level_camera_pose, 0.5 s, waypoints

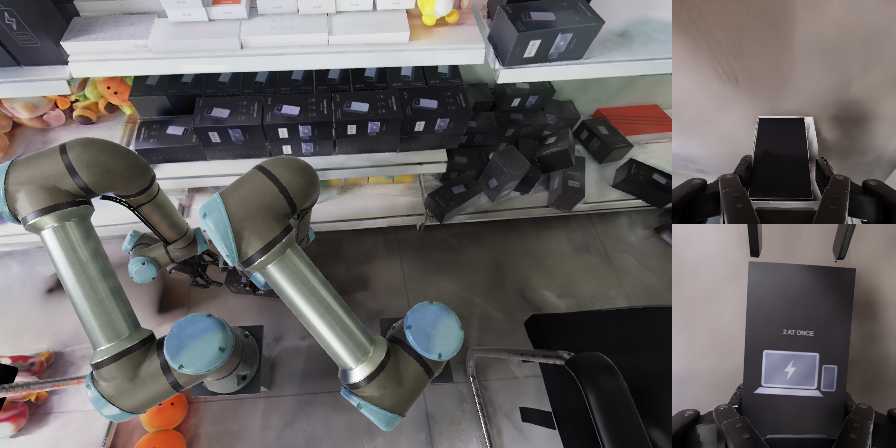R -290 1192 451, 0 100 0, 6 0 100, 75. L -415 1183 464, 70 71 -8, 11 0 99, 60. Camera 1267, -1 87 49, 100 1 0
R428798363500600500506500600075 L396796366570571492511500599060

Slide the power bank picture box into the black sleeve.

R428798363500600500505500600075 L396795366570571492511500599087
